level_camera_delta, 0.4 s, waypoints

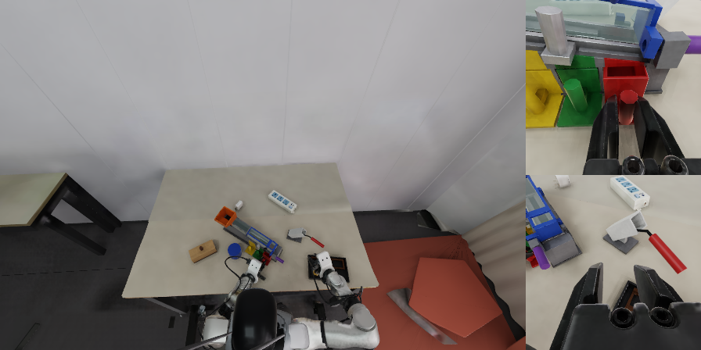R 194 961 328, -36 48 80, 91 1 41, 28. L -24 1062 348, 52 34 78, 83 2 -56, 13. Camera 1093, -2 76 65, 100 3 0

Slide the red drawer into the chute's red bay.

R500500500500499499501 L507500510500500500487
